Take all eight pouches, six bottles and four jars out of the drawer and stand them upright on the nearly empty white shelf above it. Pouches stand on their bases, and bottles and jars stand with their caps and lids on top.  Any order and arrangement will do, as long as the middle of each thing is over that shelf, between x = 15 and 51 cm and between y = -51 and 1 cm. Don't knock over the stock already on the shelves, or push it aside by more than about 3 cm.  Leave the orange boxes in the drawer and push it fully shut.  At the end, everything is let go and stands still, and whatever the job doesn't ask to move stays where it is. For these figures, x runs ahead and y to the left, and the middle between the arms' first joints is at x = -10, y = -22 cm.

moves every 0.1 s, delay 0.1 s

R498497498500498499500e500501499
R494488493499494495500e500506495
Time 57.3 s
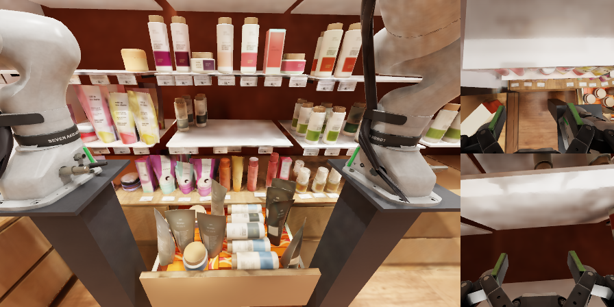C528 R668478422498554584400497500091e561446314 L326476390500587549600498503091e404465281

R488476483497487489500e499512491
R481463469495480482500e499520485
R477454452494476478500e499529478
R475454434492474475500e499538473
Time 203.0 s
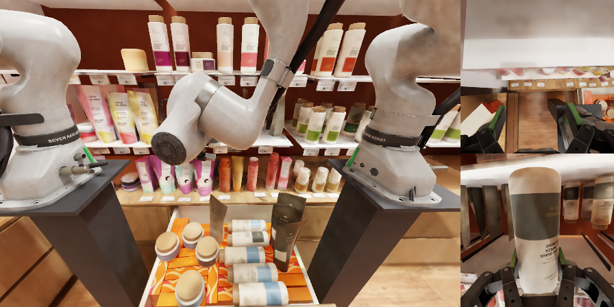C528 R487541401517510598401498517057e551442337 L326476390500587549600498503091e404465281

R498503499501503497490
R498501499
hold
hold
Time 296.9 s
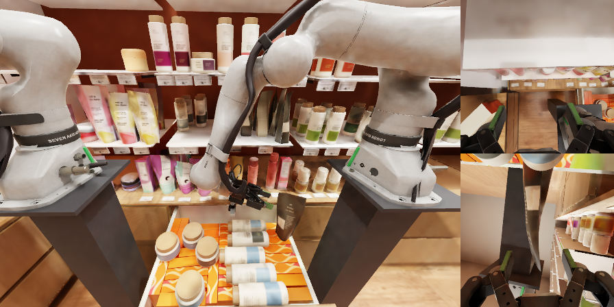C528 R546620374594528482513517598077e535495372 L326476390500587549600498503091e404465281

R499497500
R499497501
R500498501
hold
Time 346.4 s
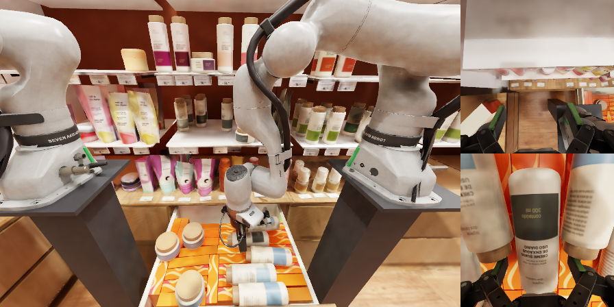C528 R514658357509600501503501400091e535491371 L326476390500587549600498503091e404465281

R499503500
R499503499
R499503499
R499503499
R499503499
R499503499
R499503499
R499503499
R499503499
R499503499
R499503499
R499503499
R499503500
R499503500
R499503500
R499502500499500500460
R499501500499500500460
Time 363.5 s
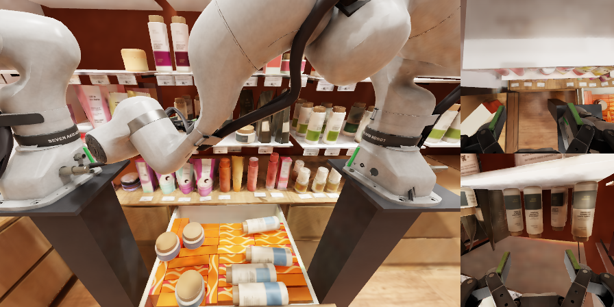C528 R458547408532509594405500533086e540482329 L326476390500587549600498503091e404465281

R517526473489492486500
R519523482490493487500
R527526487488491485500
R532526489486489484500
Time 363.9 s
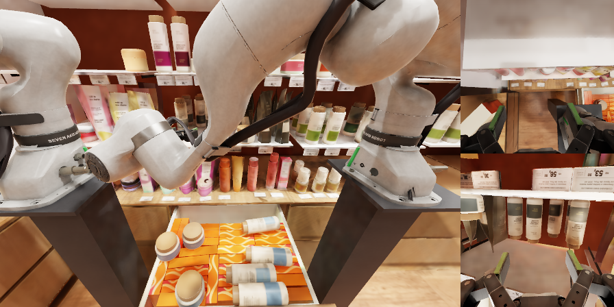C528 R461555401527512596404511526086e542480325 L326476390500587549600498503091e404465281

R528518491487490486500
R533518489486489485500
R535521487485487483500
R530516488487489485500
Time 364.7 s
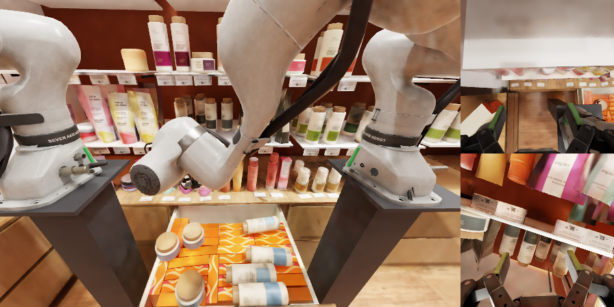C528 R473572398513527595407537502086e547467320 L326476390500587549600498503091e404465281

R535522484486486483500
R530517485487488485500
R534520484487487485500
R535522483486486484500
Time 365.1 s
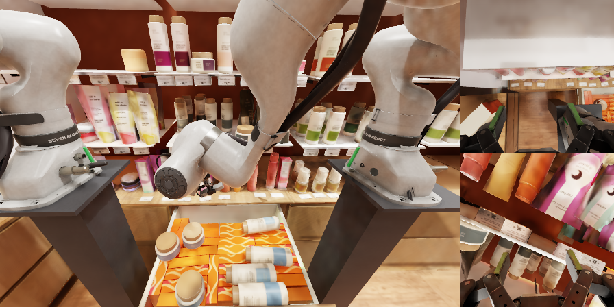C528 R480580395507535593413547489086e548463319 L326476390500587549600498503091e404465281

R531517484488488486500
R534519483487488484500
R535521481486487483500
R530517483487488486500
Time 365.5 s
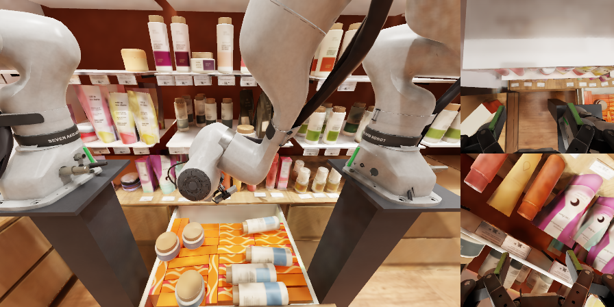C528 R487588392502543590421556475086e549460320 L326476390500587549600498503091e404465281

R533520482486488485500
R535523481485487484500
R532518483487489485500
R534520482486488485500
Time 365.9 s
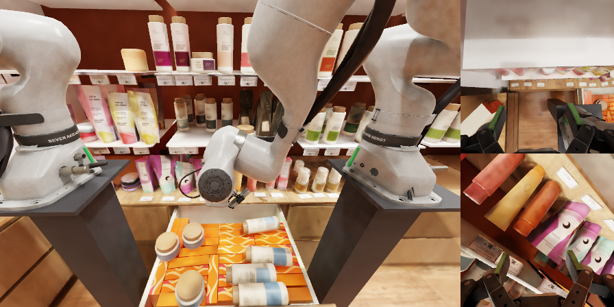C528 R494597389498552585431561461086e549459320 L326476390500587549600498503091e404465281

R535522480486487484500
R531517481487488486500
R534519480486488485500
R535521478486487484500
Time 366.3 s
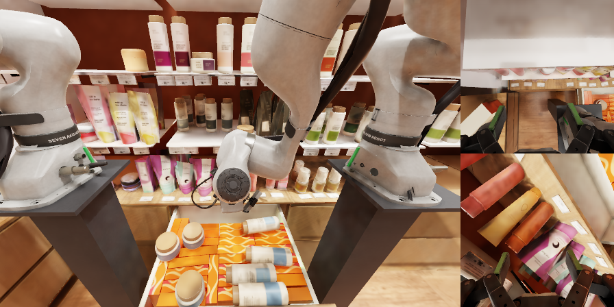C528 R500605386496561579443564448086e549459322 L326476390500587549600498503091e404465281

R532517480487489485500
R534520479487488485500
R535523478486487484500
R532520480488488486500
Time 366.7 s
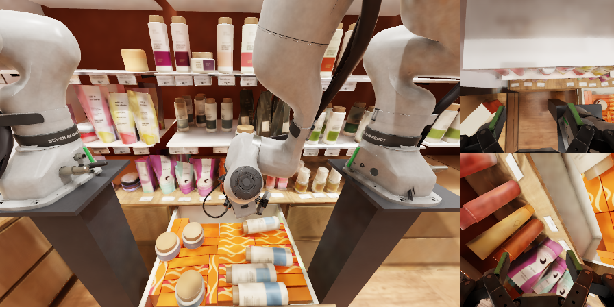C528 R507613381497570572457564436086e547459324 L326476390500587549600498503091e404465281

R534524480487488485500
R535528479487486484500
R532526481488488486500
R534529481488487485500
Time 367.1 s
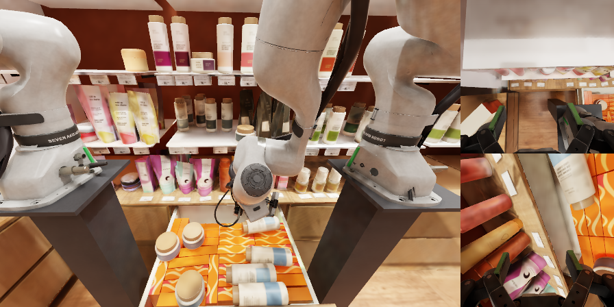C528 R515620377499577564472561426086e545461327 L326476390500587549600498503091e404465281

R535531480487486485500
R532527480488488486500
R532529481488488486500
R530528482488487486500
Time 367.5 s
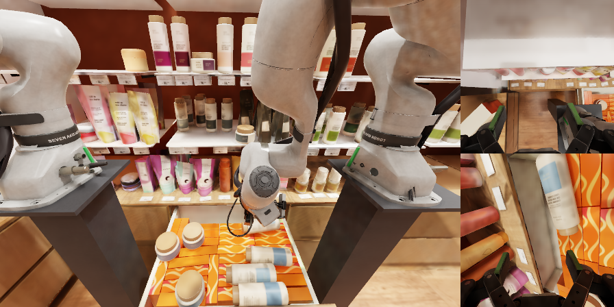C528 R523629373502583556487556418086e543465329 L326476390500587549600498503091e404465281

R527528483488487487500
R520521486491490490500
R517519490492492492500
R514517491493492493500
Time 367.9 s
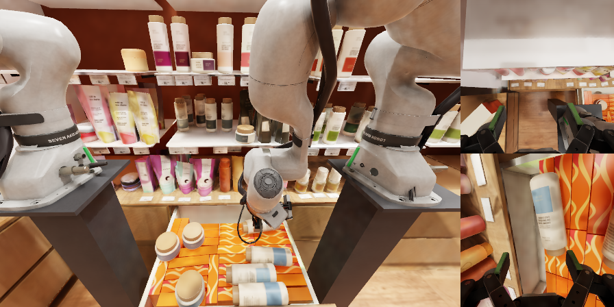C528 R528635371506586550498550414086e541470331 L326476390500587549600498503091e404465281

R514516491493492493500
R514515492493493493500
R513513492493494494500
R512511492493494495500
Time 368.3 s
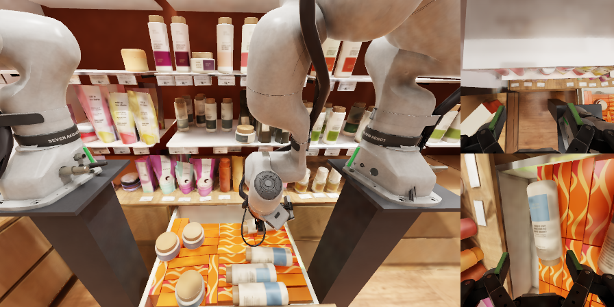C528 R531640371508588547504547412086e539474333 L326476390500587549600498503091e404465281

R511510492494494495500
R511509492494494495500
R510508492494494495500
R509506491495495496500
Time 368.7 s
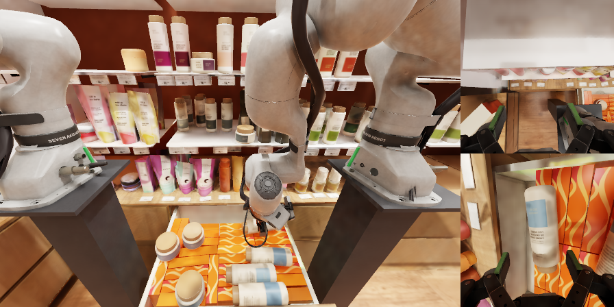C528 R533642371509589545508545411086e538476334 L326476390500587549600498503091e404465281

R507503491496496497500
R506501491496497497500
R506500491496497497500e499497506
R506500491496497497500
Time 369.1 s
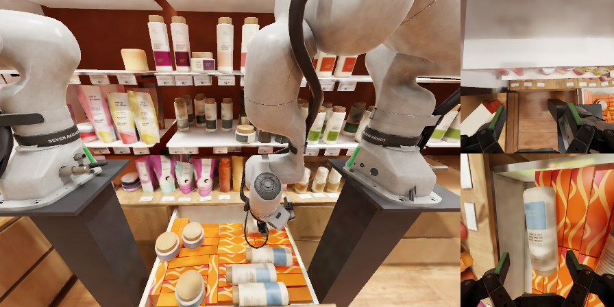C528 R533643371510589544509544411086e538477335 L326476390500587549600498503091e404465281

R506499492496497498500
R505499493497497498500
R504498495
R504498498
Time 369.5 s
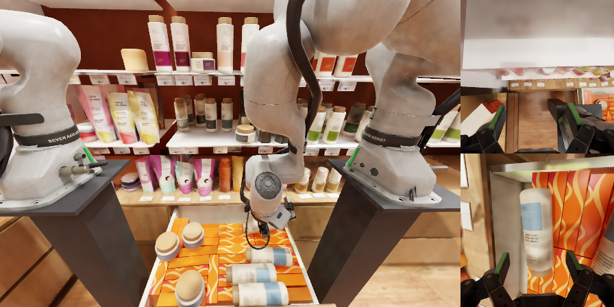C528 R534644370510590542512541410086e538477335 L326476390500587549600498503091e404465281

R504497499
R503497500
R503497501
R501497501
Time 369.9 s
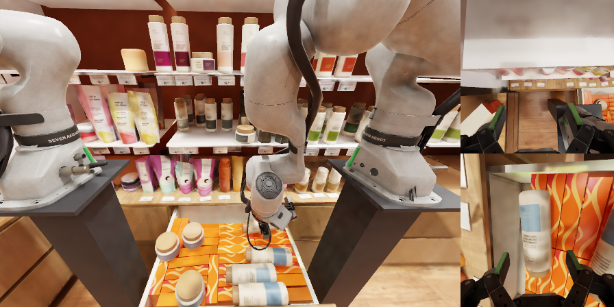C528 R534644369510590542513541409086e538477335 L326476390500587549600498503091e404465281

R500497500
R499497500
R499497500
R499497500
R499497500
R499497500
R499497500
R499498500
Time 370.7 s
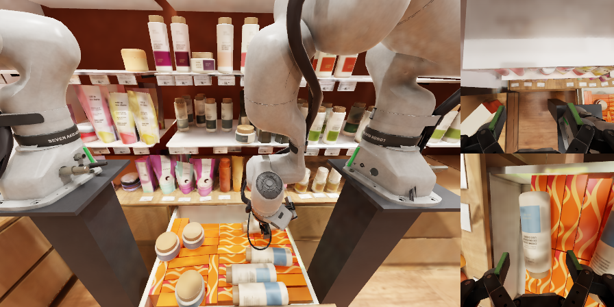C528 R535644369510590542513540409086e538477335 L326476390500587549600498503091e404465281

hold
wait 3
R499510505
R497519509
R497519509
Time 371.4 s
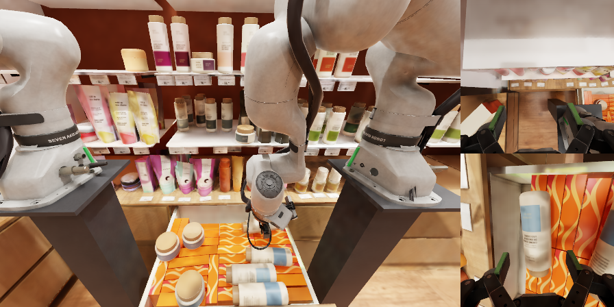C528 R534643369510590542512541409086e538477336 L326476390500587549600498503091e404465281

R496527510
R496532510500498500500
R495535510
R496532507
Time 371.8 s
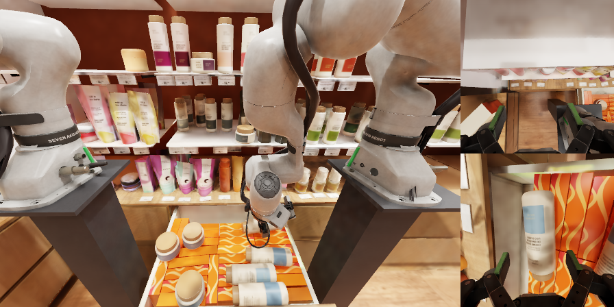C528 R534646372511590543512541410086e537479337 L326476390500587549600498503091e404465281

R496530505
R496528504
R495526504
R495526504
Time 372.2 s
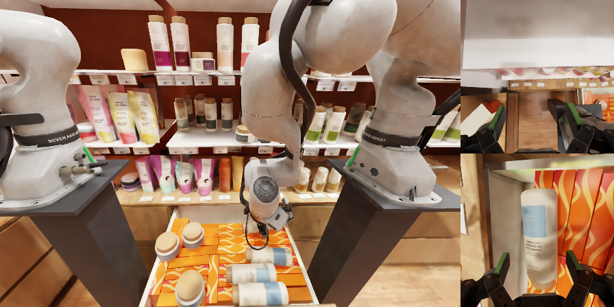C528 R534650374510590543513542410086e537484337 L326476390500587549600498503091e404465281

R496526504
R496526504
R497524503
R498522502
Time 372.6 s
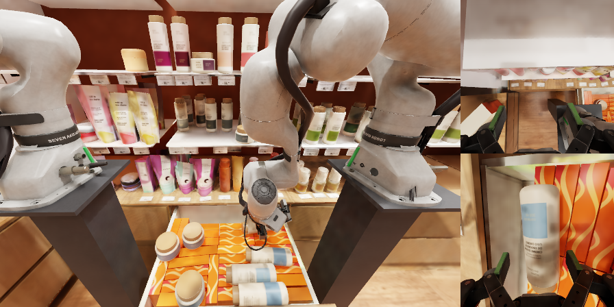C528 R533653375510590543512542410086e536486338 L326476390500587549600498503091e404465281

R498519501
R499517500
R499516500
R499516500
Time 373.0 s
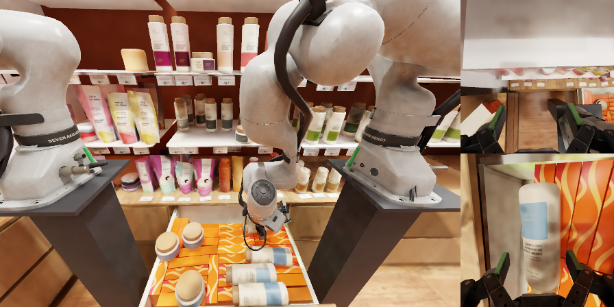C528 R533654375510590543512542410086e536488338 L326476390500587549600498503091e404465281

R499514500
R499511500
R499506500
hold
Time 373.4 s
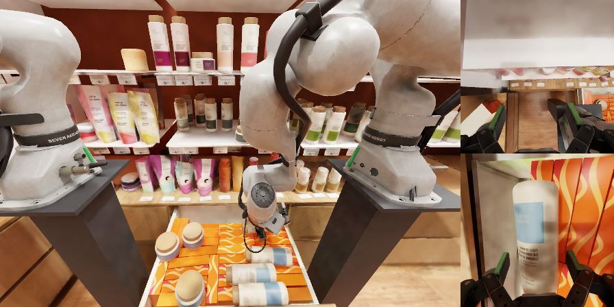C528 R533658375510590542514541410086e536491338 L326476390500587549600498503091e404465281

R499498500
R499496500
R500496500
R501496500
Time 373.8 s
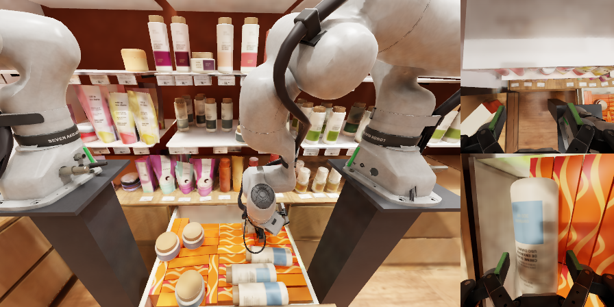C528 R532658375510590542514541410086e536492339 L326476390500587549600498503091e404465281

R501496499
R501496499
R501496499
R501496499
R501496499
R501496499
R501496499
R501497500
R502498500
R501499500
hold
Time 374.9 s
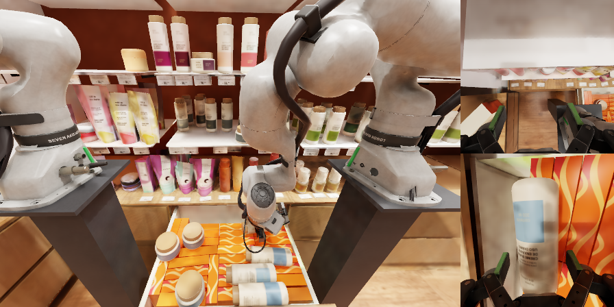C528 R532657375510590542514540410086e536492339 L326476390500587549600498503091e404465281

hold
hold
R500500500500499500460
R500500500500499500460
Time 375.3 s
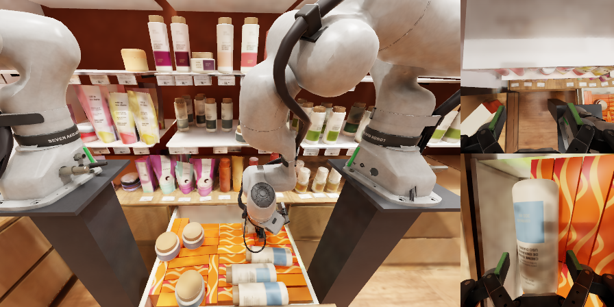C528 R533657375510590542514540410086e536491338 L326476390500587549600498503091e404465281

R500500500500499500460
R500500500500500500460
R500500500500500500460
R500501500500500500460
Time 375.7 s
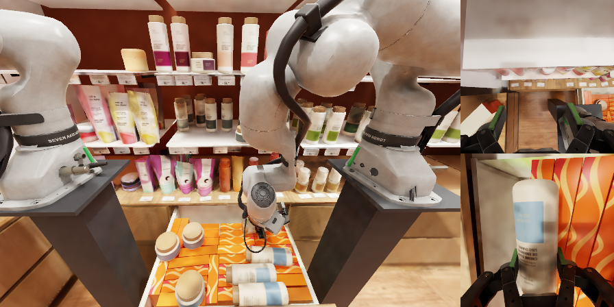C528 R533657375510590542514540410057e536491338 L326476390500587549600498503091e404465281

R500501500500500500460
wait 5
R499487501
R499472502
R490458511502502503490
R482446521504504506490
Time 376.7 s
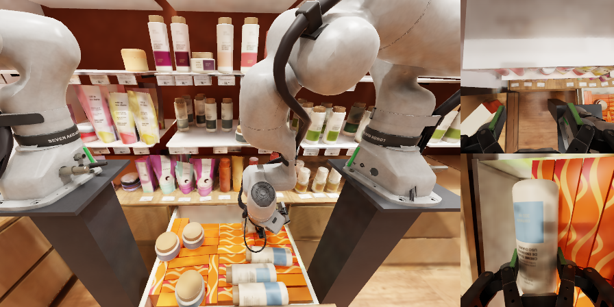C528 R532655376510590542514541410057e537488338 L326476390500587549600498503091e404465281

R471437521507508511490
R466433516510511515490
R464435506511513518490
R465437500513514519490
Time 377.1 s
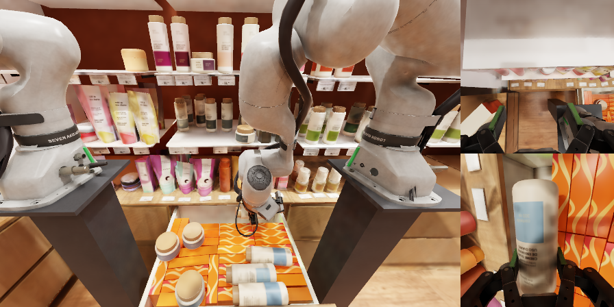C528 R522639382503588547499547412057e538477335 L326476390500587549600498503091e404465281

R466440498514515520490
R466441499515516520490
R466442502515517520490
R465442504514517520490
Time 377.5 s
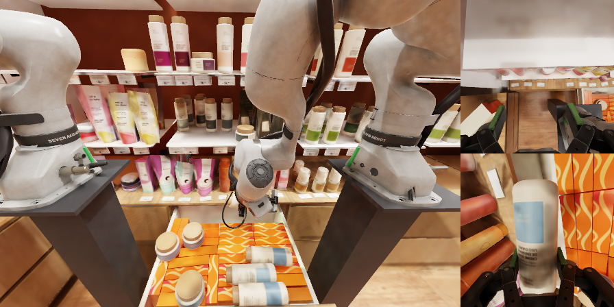C528 R511624380493581559476556421057e544466327 L326476390500587549600498503091e404465281

R465442506514517520490
R465442506513517520490
R464442507513517520490
R464442506513517520490
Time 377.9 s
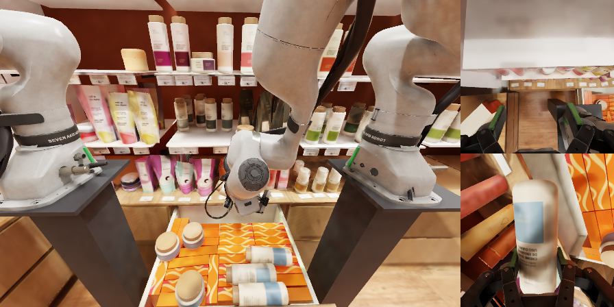C528 R501610381488570570453558434057e549458322 L326476390500587549600498503091e404465281

R463442506514517520490
R460443506514517521490
R457444506513517521490
R456445506513517521490
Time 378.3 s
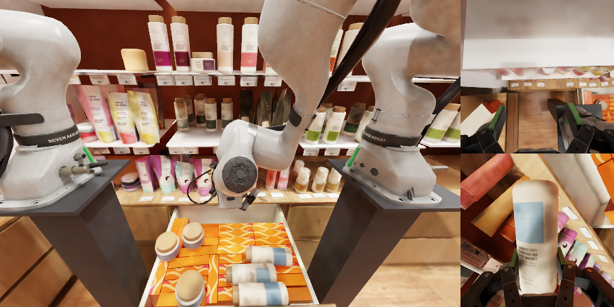C528 R491594383487558581432554451057e552454320 L326476390500587549600498503091e404465281

R456446507513517521490
R456446507513517521490
R455446507513517521490
R455447508513517521490
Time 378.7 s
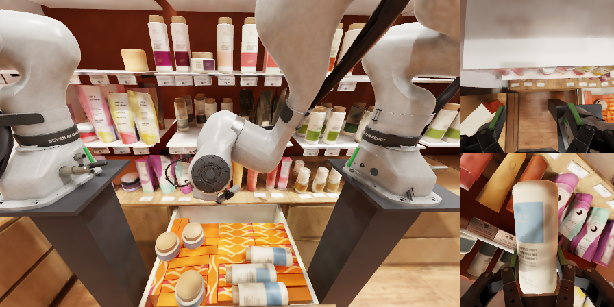C528 R479579386491545589415543469057e554453318 L326476390500587549600498503091e404465281

R454448508514516520490
R453451509514516520490
R452453510515516520490
R451456510515516521490
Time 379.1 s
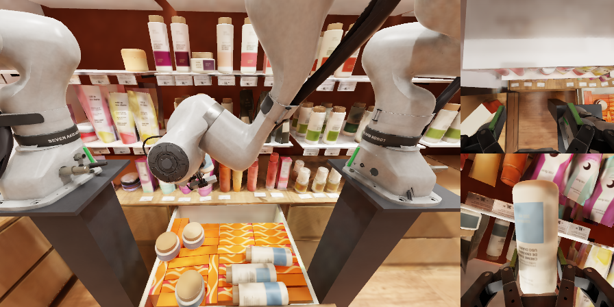C528 R469562390498533594405527488057e553455318 L326476390500587549600498503091e404465281

R450457512515516521490
R449459514515516521490
R456467522513514517490
R464475528511511514490
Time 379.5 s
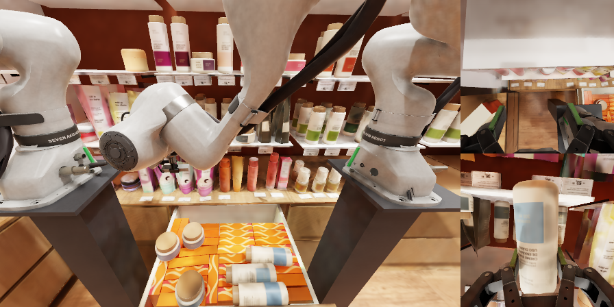C528 R457547395508521597400508506057e549462319 L326476390500587549600498503091e404465281

R477489535507507508490
R488498540504504504490
R496502542503502502490
R495503529
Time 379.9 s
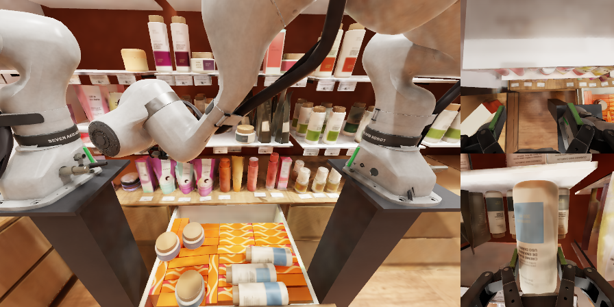C528 R454544408513517598401501513057e545467324 L326476390500587549600498503091e404465281

R496502530
R496501533
R497501539
R496500532502498500490
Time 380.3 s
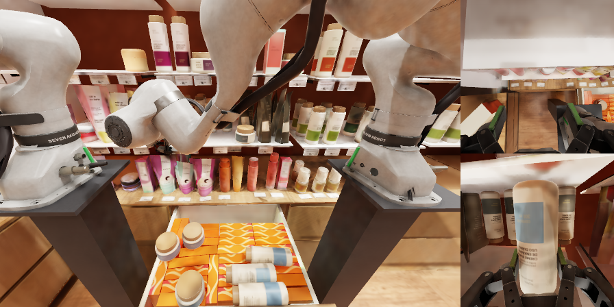C528 R455544419514517597401500515057e543467328 L326476390500587549600498503091e404465281

R496499535502498500490e494502514
R495498537502497500490
R495498541502497500490
R495499532
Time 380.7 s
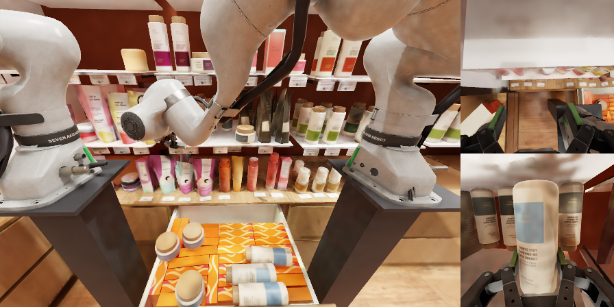C528 R457545431514516598401500515057e541467332 L326476390500587549600498503091e404465281

R496498534
R496497535501497500490
R496496540502497500490
R495496532502497500490
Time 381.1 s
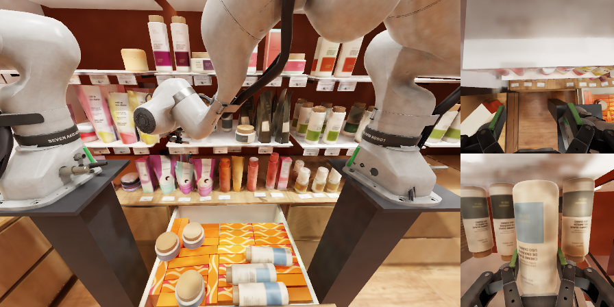C528 R458545442515517597401500515057e540467337 L326476390500587549600498503091e404465281

R495497533502497500490
R494498530502497500490
R493498528502497500490
R492498525503497500490
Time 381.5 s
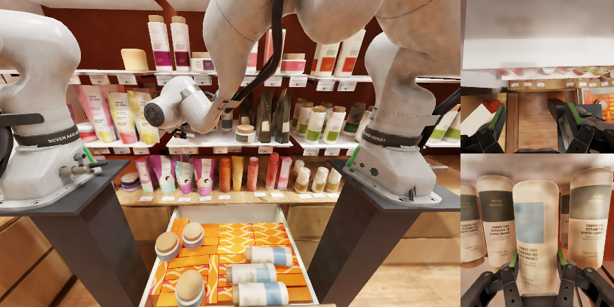C528 R460545452515518597401500515057e539467341 L326476390500587549600498503091e404465281

R491498522503497500490
R490498514503497500490
R488501509503496500490
R487503506503496500490
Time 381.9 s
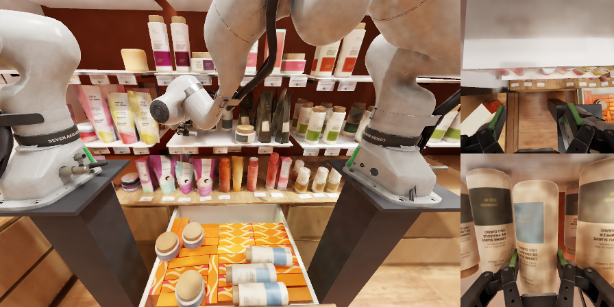C528 R462545458516519597401500516057e538467344 L326476390500587549600498503091e404465281

R487505506504496500490
R487506507504497499490
R488507509504497499490
R487507510504497500490
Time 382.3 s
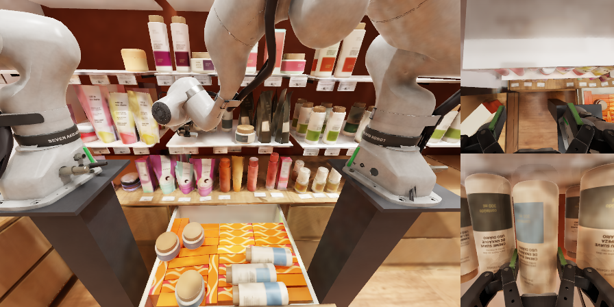C528 R462547458515519597401500515057e538468345 L326476390500587549600498503091e404465281

R486505509503497500490
R485503507503497500490
R485500504503497500490
R485499503503497500490
